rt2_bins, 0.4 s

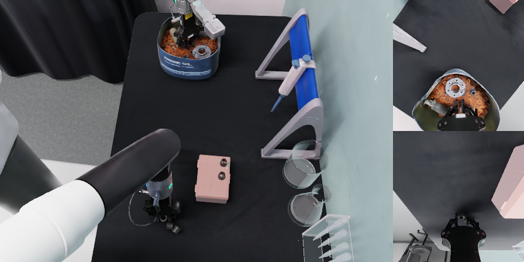R 423 -73 20, 1 -21 -98, 100 3 0, 24. L 423 457 82, 6 -6 -100, -73 -68 0, 10. Camera 533 -286 888, -6 48 -88, 99 12 0

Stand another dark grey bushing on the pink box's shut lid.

0 128 128 128 128 128 128 179 128 128 128 128 128 128 219
